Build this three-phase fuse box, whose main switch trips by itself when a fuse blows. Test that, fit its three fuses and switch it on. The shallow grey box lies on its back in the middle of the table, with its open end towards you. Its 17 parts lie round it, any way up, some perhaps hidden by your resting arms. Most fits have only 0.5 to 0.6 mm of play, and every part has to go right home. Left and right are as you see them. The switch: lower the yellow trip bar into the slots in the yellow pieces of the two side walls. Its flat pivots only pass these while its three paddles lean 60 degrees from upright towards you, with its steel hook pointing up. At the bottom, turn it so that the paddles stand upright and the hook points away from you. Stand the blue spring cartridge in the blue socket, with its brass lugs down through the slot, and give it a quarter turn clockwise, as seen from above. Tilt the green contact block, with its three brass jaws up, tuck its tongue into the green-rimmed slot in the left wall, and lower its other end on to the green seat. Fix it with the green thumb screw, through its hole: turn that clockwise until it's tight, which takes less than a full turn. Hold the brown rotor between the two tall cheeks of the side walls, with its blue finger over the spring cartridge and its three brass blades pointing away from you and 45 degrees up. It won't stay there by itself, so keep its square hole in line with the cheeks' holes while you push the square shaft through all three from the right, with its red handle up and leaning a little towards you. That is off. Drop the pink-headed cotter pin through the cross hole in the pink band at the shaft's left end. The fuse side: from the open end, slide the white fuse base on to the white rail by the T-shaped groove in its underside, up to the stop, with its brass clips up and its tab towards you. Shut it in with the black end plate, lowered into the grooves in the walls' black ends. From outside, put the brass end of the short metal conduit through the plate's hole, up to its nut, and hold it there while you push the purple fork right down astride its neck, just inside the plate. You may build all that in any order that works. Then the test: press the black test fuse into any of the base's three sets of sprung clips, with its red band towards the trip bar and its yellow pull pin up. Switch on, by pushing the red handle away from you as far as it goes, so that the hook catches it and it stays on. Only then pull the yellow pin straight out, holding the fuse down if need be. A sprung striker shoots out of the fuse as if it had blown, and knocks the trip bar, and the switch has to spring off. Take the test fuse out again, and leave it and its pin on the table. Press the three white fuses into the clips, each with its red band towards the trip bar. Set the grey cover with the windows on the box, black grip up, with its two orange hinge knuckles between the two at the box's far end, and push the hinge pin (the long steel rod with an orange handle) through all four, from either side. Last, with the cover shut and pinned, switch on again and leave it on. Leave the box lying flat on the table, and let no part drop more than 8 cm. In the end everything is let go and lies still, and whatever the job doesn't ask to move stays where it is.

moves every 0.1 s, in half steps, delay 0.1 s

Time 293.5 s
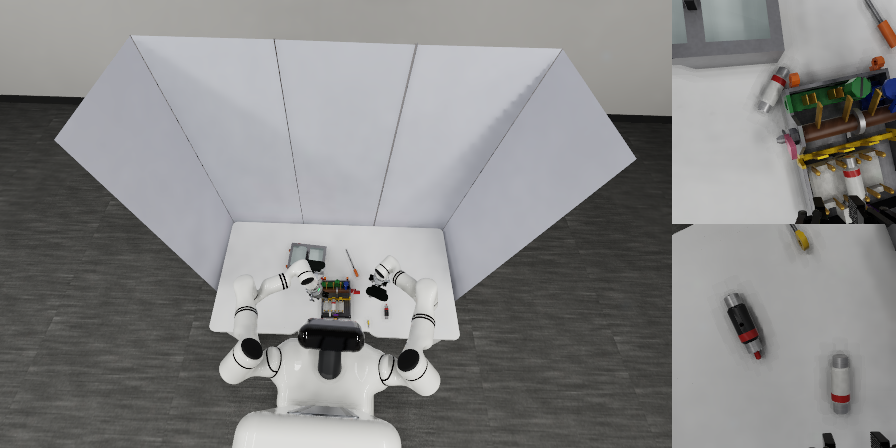C560 R555860373505599516408498539035e580751324 L488849350518598500597482481026e427760327

R492502500 L479490511494502492500
R496500500 L494494504
R494500500 L498498502
R494500498
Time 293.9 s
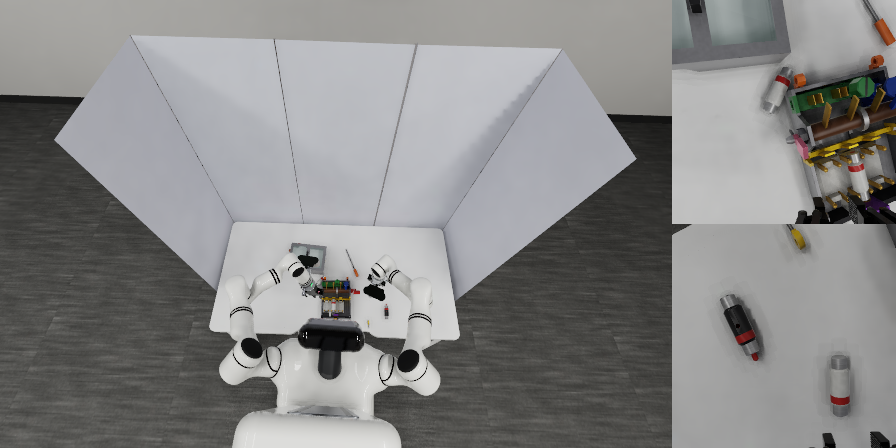C560 R555860374507599516408500540034e577752324 L485847352523597495595477479026e422759326

R494500498
hold
hold
hold
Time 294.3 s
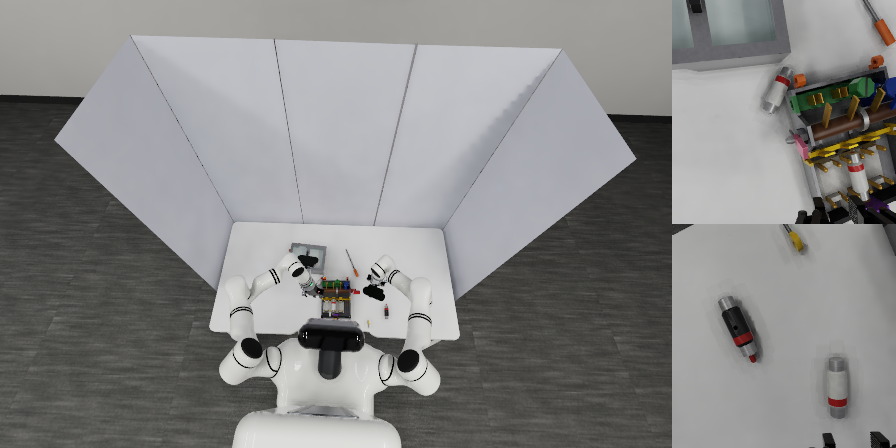C560 R554860374507599515408500540034e576752324 L485847352523597495595477479026e422759326

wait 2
R498510492
R493518484
R488534469
R486544463
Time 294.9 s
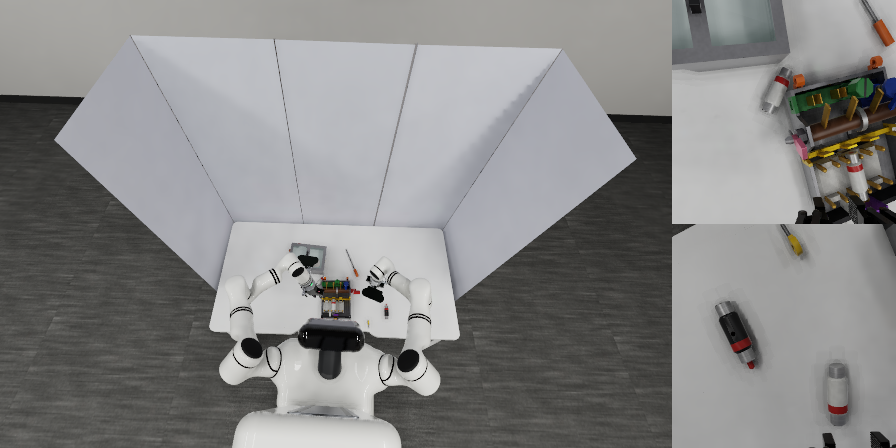C560 R553863372507598516408500540034e576754324 L485847352523597495595476479026e422759326

R490550473
R495550490
R500540498
R498532496
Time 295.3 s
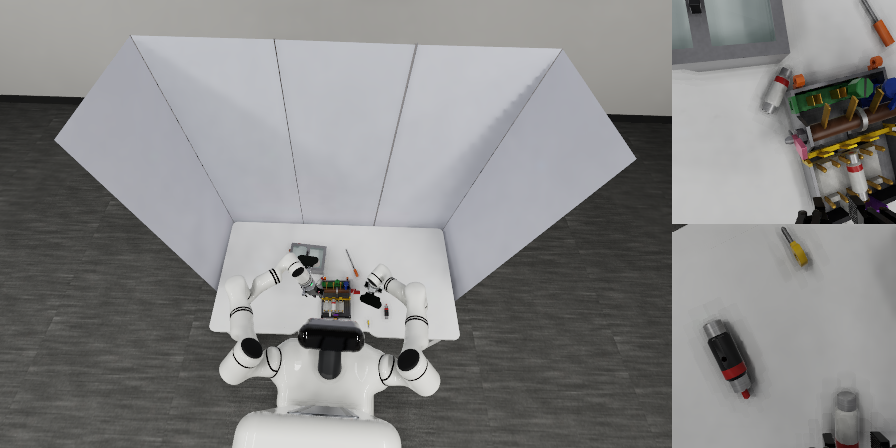C560 R552872369507598516408500539034e573759322 L485847352523597495595476479026e422759326

R500524498
R498518498
R498510498500500500475
R498504496500500500475
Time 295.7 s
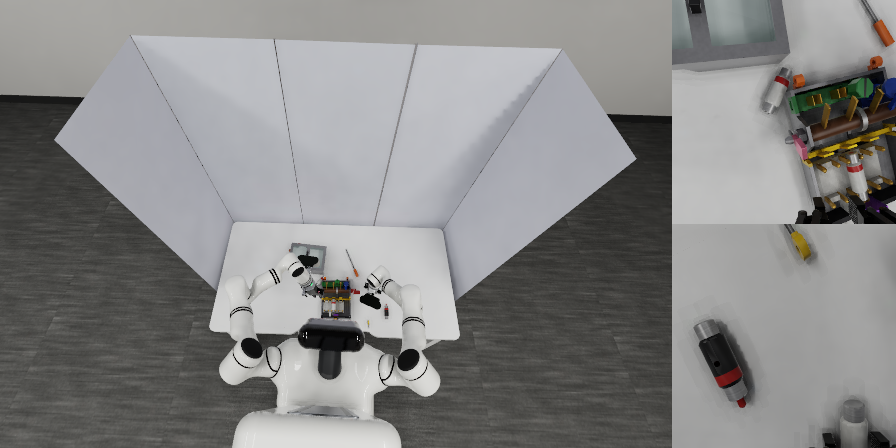C560 R552876369507598516408501539030e570762321 L485847352523597495595476479026e422759326

R500502498500500500485e508506494
R502502498500500500491
R504504496500500500491
R502502496500500500491
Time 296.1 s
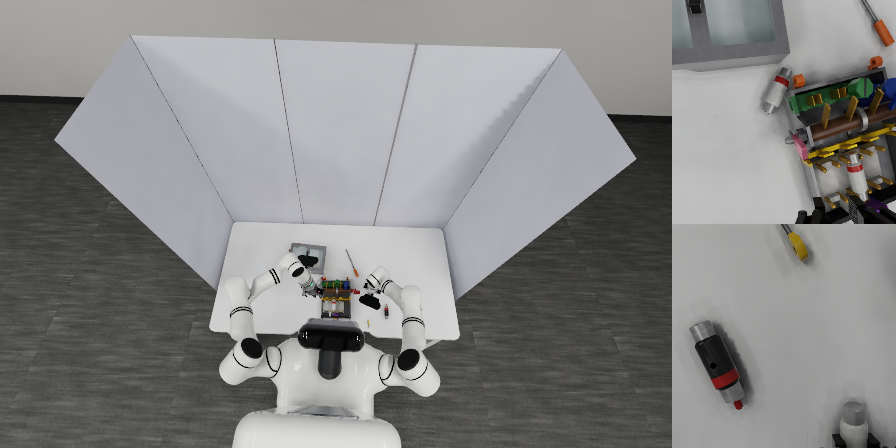C560 R551876369507598516408500539019e570763320 L485847352523597495595476479026e422759326

hold
hold
hold
hold
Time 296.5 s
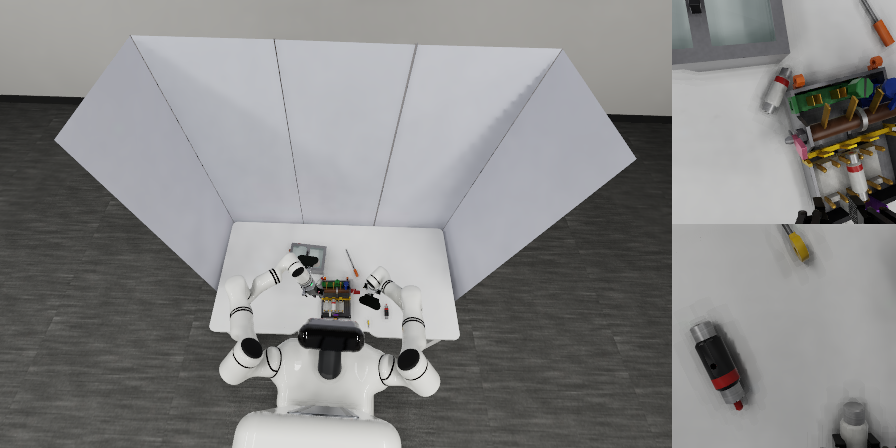C560 R551876369507598517408500539019e570763320 L485847352523597495595476479026e422759326

hold
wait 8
R502486498
R502470498
R506446506
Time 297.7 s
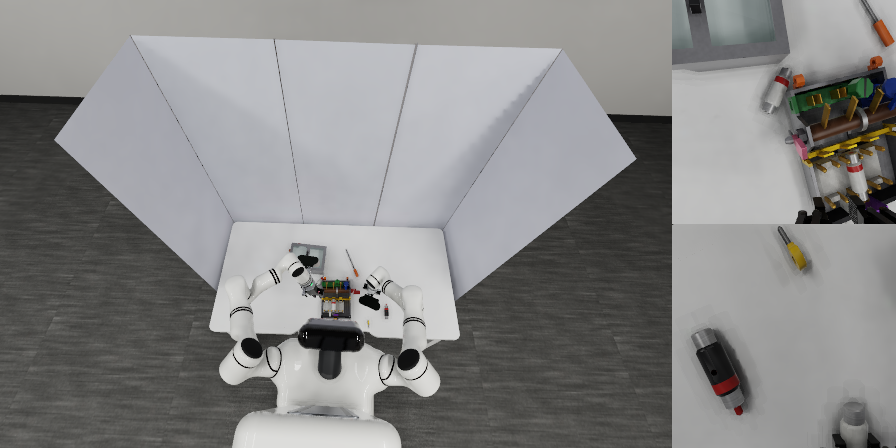C560 R551875367507599516408500539019e572762321 L485847352523597495595476479026e422759326

R509428510
R496410506502496500490
R482400499502492500490
R461400490502486500490
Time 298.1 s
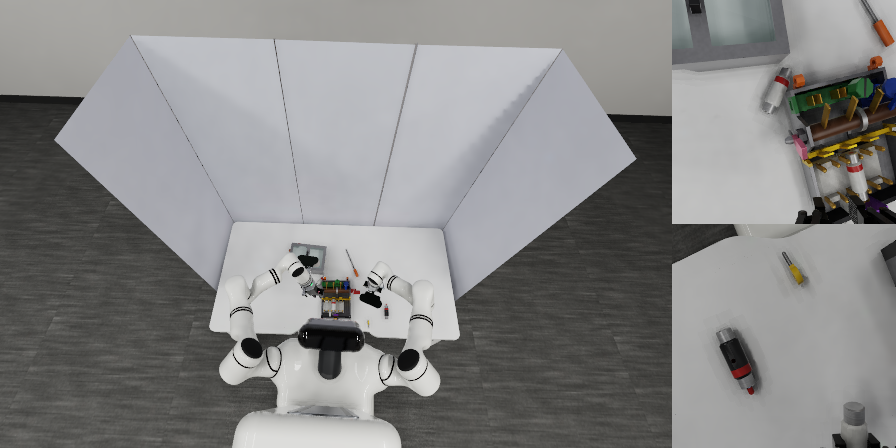C560 R549860366506599515407500537019e579753323 L485847352523597495595476479026e422759326

R451404483502484498490e507462510
R432422474502480500490e491478511
R426442466502476498490
R416468463502474500490
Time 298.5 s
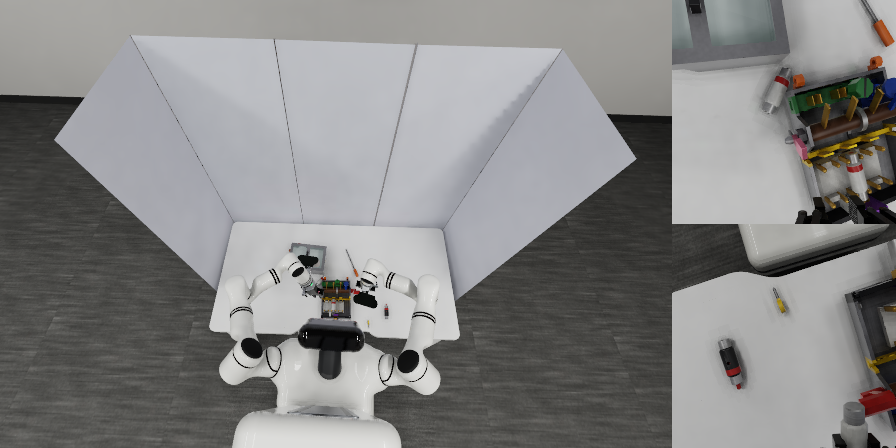C560 R538843360505599516403501526019e579746326 L485847352523597495595476479026e422759326

R405490460502474502490
R418522461502476500490
R424542465502476500490
R434562470502482500490e447560487
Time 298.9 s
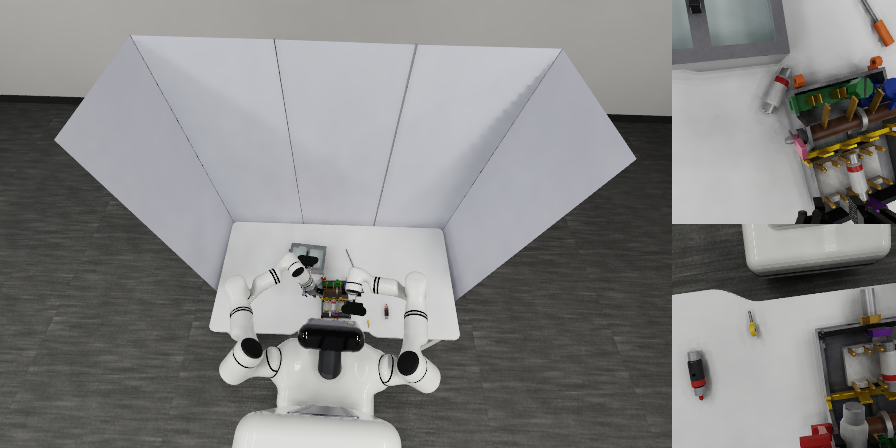C560 R521844352502599517400501509019e569748328 L485847352523597495595476479026e422759326

R440576474502486502490e451568477
R465576478500492500490
R481566487
R490546499
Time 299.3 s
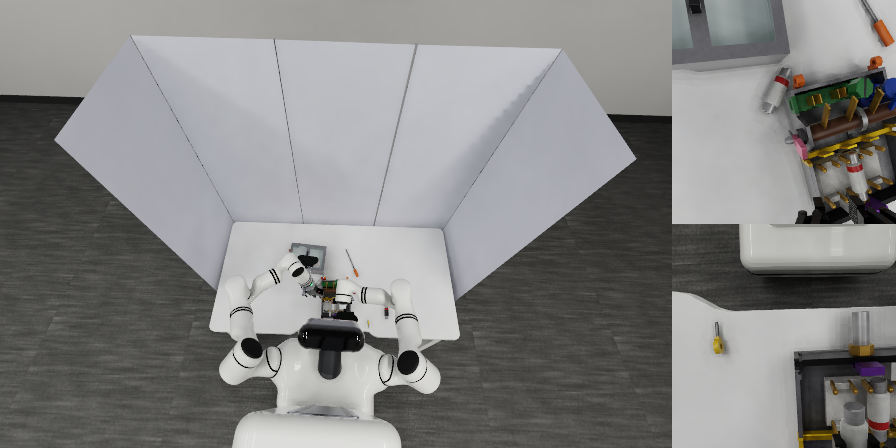C560 R513858348501598518400501501019e560758324 L485847352523597495595476479026e422759326

R494532498
R496514500
R498504500
hold
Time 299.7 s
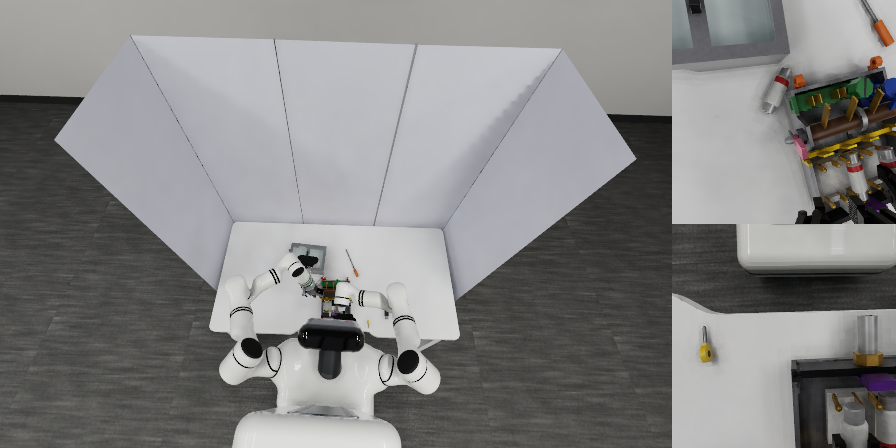C560 R512864347501598518400501501019e558761323 L485847352523597495595476479026e422759326

hold
hold
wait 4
R498502502500498504490
R498504504
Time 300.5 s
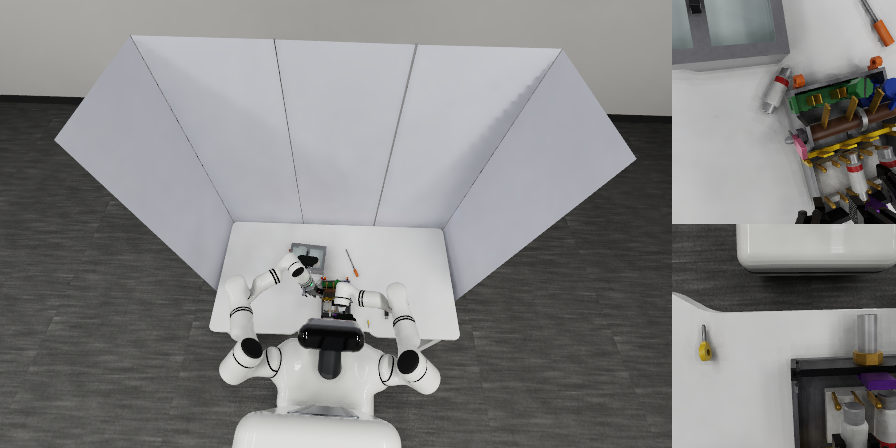C560 R511864348500598518400500500019e558762322 L485847352523597495595476479026e422759326

R504510506
R500516502
R498518498
R498516496
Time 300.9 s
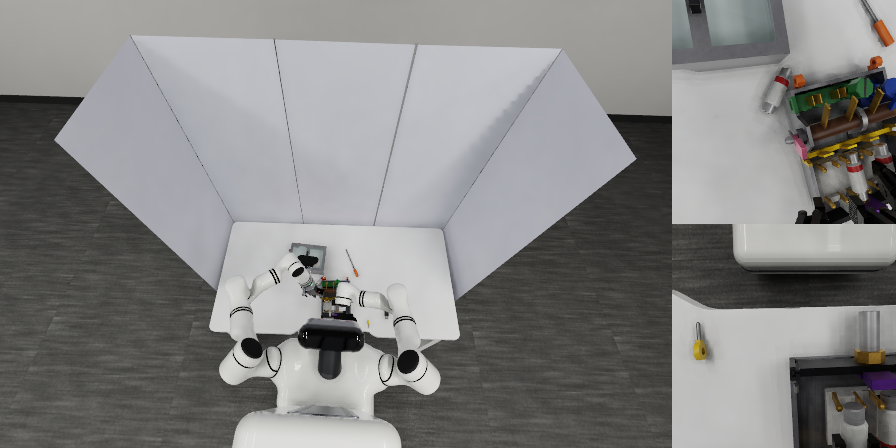C560 R512866348500598518400500500019e559763322 L485847352523597495595476479026e422759326

R500512498
R500512498
R500512498
R500512498
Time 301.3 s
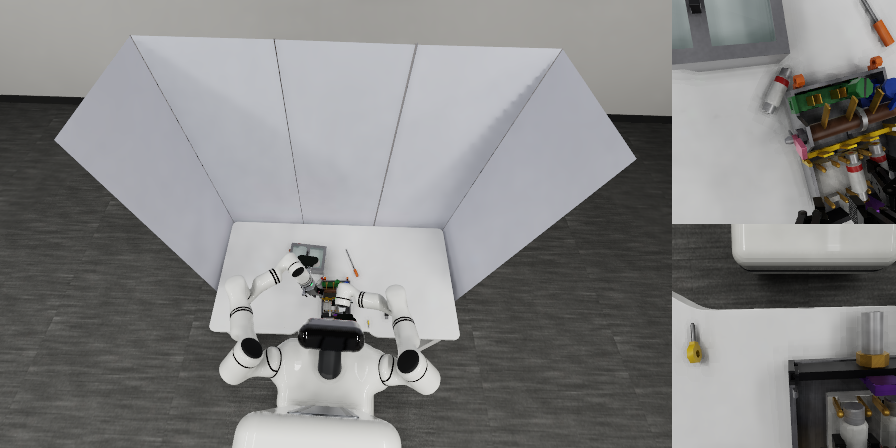C560 R511869348499598518400499500019e558764321 L485847352523597495595476479026e422759326

R500506498
hold
hold
hold
R500502498500498502514
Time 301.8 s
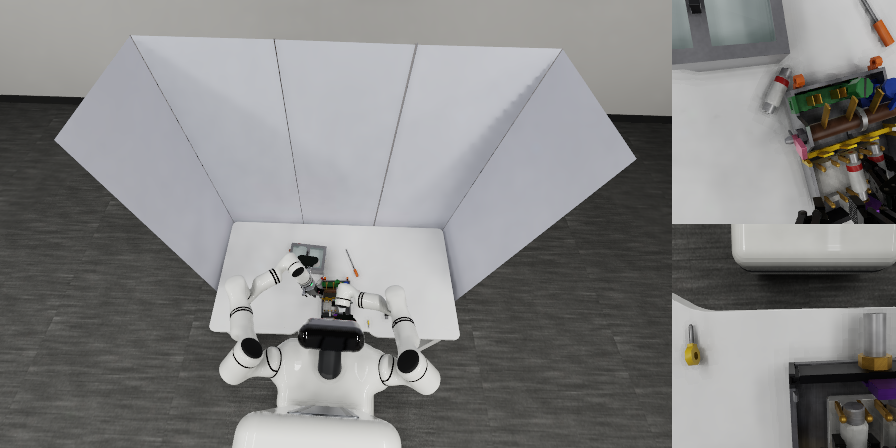C560 R511869348499598518400499500019e558764321 L485847352523597495595476479026e422759326

R500502498500500502506
hold
hold
hold
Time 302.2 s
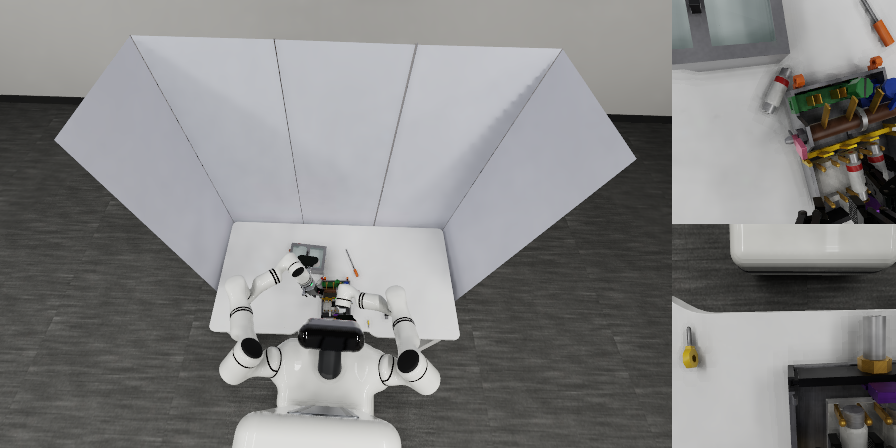C560 R511870348499598518400499500026e558764321 L485847352523597495595476479026e422759326

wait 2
R500484498
R500468496
R500444494
R501426490
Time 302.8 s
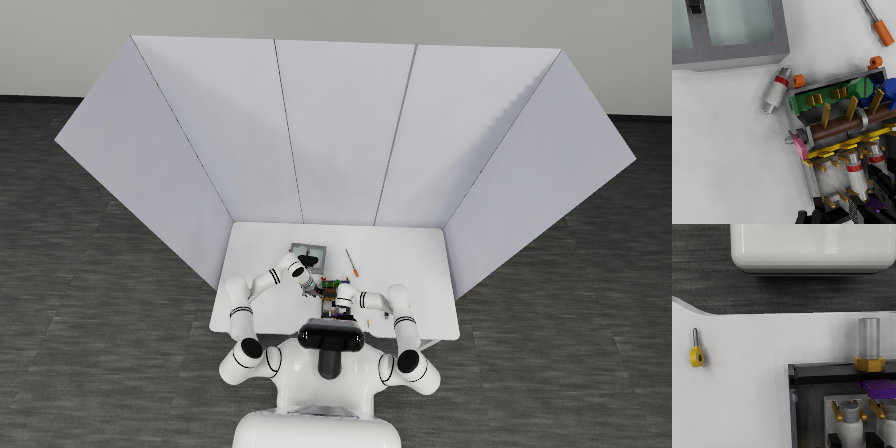C560 R511865347498598518400498500025e560762322 L485847352523597495595476479026e422759326

R504430494502496504500
R506442500502494508500
R513466511503492522500
R515486519506488534500e614512465
